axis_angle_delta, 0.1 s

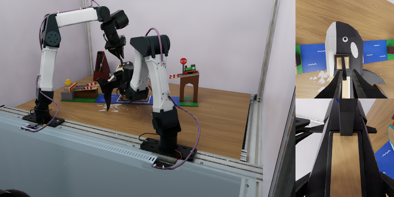R 291 57 150, 72 70 1, 17 -17 -97, 63. L 365 93 240, 44 -10 -89, 25 -94 23, 14. Camera -722 -550 503, 85 38 -37, 41 -91 0

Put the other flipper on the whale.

right rotation: -0.78 0.37 0.51 0.1; gripper: 5.1
left position: -1.6 0.7 1.9; rotation: -0.07 0.98 -0.20 1.0; gripper: 1.3
